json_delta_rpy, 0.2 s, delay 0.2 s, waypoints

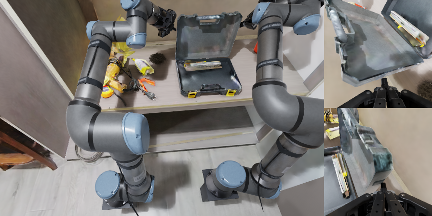R 633 -425 216, 48 56 -68, 86 -46 22, 0. L 636 -82 218, 46 -58 -67, -49 46 -74, 0. Camera -184 24 708, 57 -2 -82, -7 -100 -3

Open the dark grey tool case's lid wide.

{"right": {"position": {"x": 7.6, "y": -14.3, "z": 7.5}, "rotation": {"roll": 0.3, "pitch": 0.0, "yaw": 0.3}, "grip": 0.01}, "left": {"position": {"x": 7.8, "y": 14.4, "z": 4.9}, "rotation": {"roll": -0.2, "pitch": 0.6, "yaw": -0.3}}}
